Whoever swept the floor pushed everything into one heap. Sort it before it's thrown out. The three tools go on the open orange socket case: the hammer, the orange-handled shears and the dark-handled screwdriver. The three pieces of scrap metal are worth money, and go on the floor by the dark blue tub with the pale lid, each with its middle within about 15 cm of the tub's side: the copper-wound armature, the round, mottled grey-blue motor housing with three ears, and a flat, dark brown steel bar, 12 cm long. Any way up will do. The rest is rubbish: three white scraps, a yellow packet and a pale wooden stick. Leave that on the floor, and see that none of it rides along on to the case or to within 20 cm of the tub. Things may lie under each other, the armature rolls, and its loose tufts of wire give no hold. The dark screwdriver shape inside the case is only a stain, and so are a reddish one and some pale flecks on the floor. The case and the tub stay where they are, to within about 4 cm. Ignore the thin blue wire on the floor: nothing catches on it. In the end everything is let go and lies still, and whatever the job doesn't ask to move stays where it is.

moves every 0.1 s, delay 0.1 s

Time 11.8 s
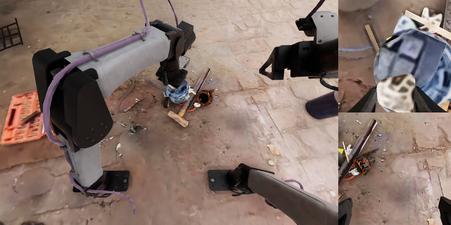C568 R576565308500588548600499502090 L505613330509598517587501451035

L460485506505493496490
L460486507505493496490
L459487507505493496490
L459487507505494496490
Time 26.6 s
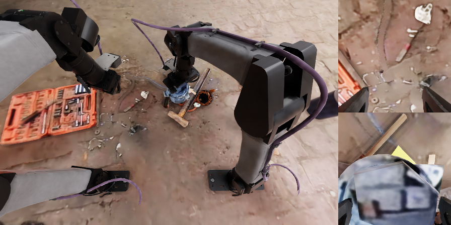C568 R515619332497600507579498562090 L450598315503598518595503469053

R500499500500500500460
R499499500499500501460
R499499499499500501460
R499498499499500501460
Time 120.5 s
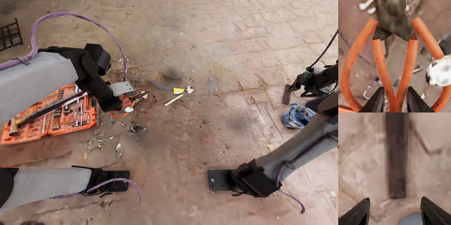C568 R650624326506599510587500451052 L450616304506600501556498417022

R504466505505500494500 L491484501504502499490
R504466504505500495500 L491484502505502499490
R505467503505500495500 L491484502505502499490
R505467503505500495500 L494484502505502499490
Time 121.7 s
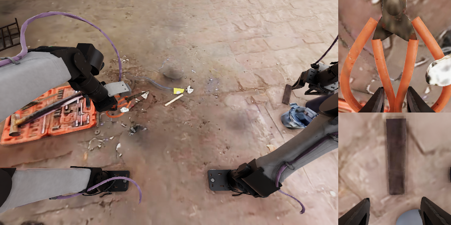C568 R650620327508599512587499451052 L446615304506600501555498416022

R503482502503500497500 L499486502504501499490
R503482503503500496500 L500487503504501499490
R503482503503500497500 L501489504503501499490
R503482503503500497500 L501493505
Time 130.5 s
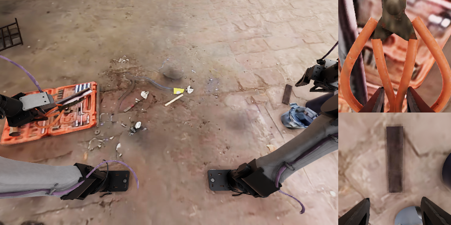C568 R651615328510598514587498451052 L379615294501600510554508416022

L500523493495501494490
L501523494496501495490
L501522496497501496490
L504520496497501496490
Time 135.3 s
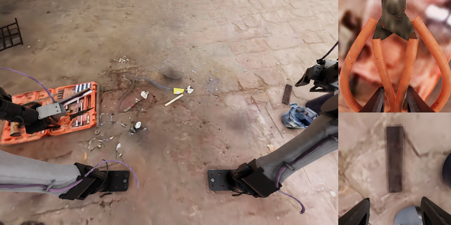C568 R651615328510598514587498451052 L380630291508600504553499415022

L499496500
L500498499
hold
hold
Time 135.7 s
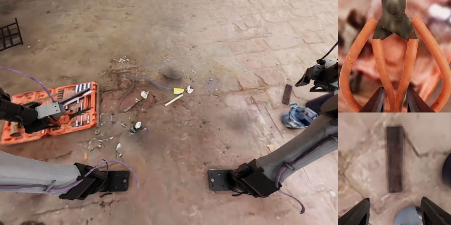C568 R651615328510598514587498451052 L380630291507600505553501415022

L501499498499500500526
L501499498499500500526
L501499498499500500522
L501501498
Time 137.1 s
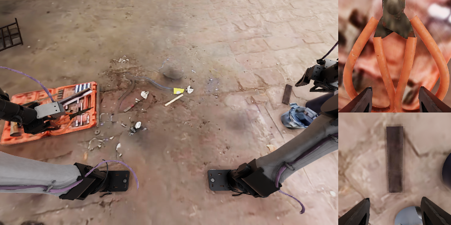C568 R651615328510598514587498451052 L380629291507600505553501415046

L497460499
L497460497
L499462494
L500464492498500498500
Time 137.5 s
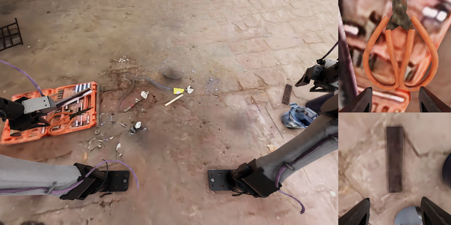C568 R651615328510598514587498451052 L378618292505600507553503415046

L501463492498500498500
L502473492498500498500
L502484493
L503494494498500498500
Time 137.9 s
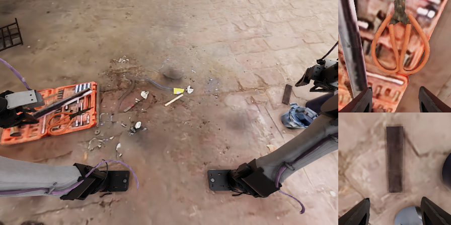C568 R651615328510598514587498451052 L378608291505600506553503415046

L501497495
L499497497
L499497498
L498497498
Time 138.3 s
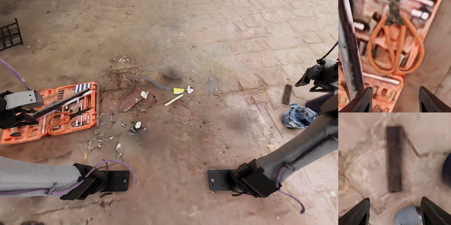C568 R651615328510598514587498451052 L379608290507600505553501415046

L498497498
L498497498
L498497498
L498497498
L498498499
L498498500
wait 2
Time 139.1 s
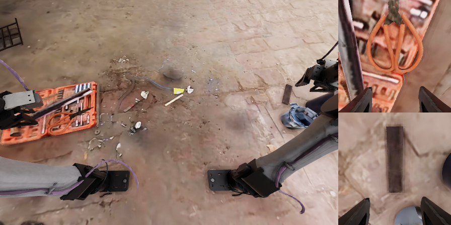C568 R651615328510598514587498451052 L379607290507600505553500415046

hold
hold
hold
hold
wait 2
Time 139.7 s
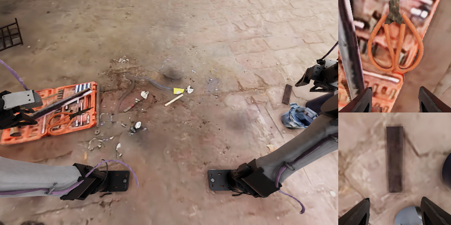C568 R651615328510598514587498451052 L378607290507600505553501415046

hold
hold
hold
hold
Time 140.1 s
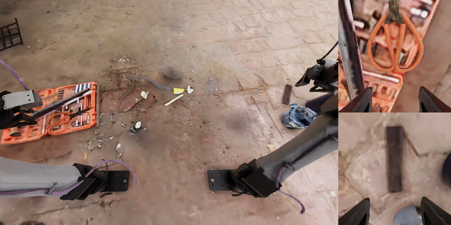C568 R651615328510598514587498451052 L378607290507600505553501415046

hold
hold
hold
hold
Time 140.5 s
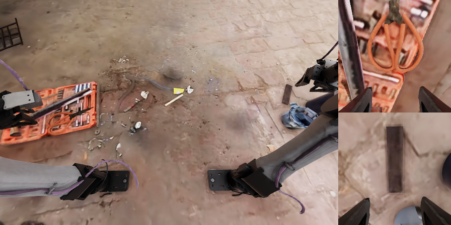C568 R651615328510598514587498451052 L378607290507600505553501415046

done
